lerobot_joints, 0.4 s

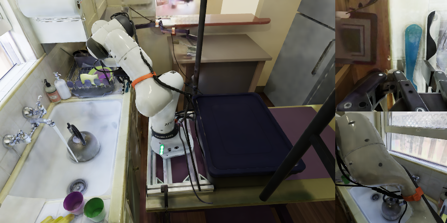R joints -35 49 -33 -102 40 139 -1, 256 -588 30, 0 0 -100, 100 -2 0, 34. Camera 4 626 862, -4 -74 -67, -100 5 0
{"j1.pos": -35.2, "j2.pos": 48.5, "j3.pos": -33.3, "j4.pos": -102.0, "j5.pos": 40.4, "j6.pos": 139.1, "j7.pos": -0.6, "grip.pos": 38}

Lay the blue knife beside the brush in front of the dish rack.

{"j1.pos": -32.4, "j2.pos": 42.0, "j3.pos": -38.6, "j4.pos": -103.9, "j5.pos": 36.3, "j6.pos": 133.7, "j7.pos": 0.8, "grip.pos": 76}
